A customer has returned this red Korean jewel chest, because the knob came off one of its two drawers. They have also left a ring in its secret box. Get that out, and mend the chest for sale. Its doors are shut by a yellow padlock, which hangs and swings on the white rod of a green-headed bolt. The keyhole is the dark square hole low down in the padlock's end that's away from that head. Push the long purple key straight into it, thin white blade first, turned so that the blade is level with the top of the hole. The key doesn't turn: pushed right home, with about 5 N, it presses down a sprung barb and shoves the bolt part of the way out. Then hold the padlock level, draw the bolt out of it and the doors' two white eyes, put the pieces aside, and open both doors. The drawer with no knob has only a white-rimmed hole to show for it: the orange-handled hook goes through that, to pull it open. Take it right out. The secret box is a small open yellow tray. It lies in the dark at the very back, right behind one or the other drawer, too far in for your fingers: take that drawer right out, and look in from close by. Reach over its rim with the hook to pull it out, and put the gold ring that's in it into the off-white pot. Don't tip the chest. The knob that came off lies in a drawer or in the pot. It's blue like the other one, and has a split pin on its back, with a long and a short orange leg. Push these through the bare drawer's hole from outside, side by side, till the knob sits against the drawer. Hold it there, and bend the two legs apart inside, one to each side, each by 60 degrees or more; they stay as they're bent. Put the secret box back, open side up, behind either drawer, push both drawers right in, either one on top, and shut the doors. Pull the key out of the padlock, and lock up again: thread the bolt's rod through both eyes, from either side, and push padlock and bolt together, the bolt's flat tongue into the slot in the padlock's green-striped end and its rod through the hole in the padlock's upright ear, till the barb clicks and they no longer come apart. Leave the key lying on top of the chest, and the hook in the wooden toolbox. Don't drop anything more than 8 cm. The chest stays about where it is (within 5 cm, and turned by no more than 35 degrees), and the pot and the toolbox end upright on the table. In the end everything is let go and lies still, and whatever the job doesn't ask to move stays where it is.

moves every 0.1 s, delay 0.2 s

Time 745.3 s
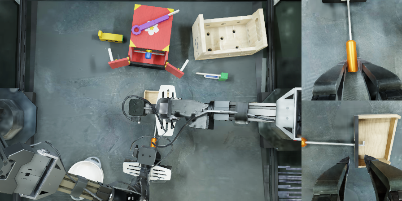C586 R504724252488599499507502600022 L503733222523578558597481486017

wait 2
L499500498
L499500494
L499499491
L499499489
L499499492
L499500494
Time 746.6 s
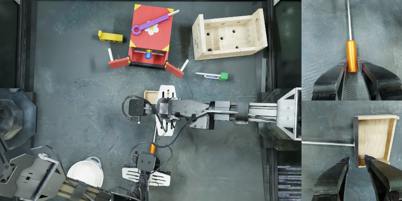C586 R504724252487599499506502600022 L502733218523578558597482486017

L500499495
hold
hold
hold
hold
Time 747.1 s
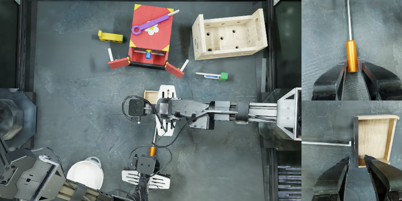C586 R504724252487599499506502600022 L502733216523578558597482485017

L488493501
L477486503
L469476506
L469469508499500497490
L474473509
L476473514500499494490
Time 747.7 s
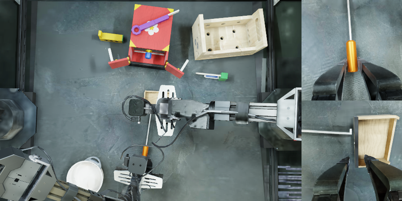C586 R504724252487599499506502600022 L494729217523578558597482486017

L476472518500499492490
L479474518500499491490
L480475521500498489490
L479475526500497486490
L482478523500497487490
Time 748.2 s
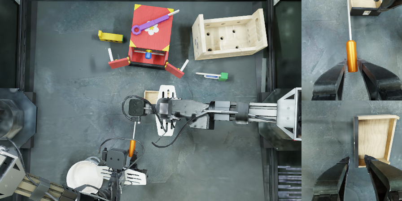C586 R504724252487599499506502600022 L485718223529576558595472489017

R500506500 L482478525500497486490
R501512500500499500500 L480477527500497485490
R501514500 L482480524501498487490
R504517500 L481480525501498487490
R505519500 L479480527501497486490
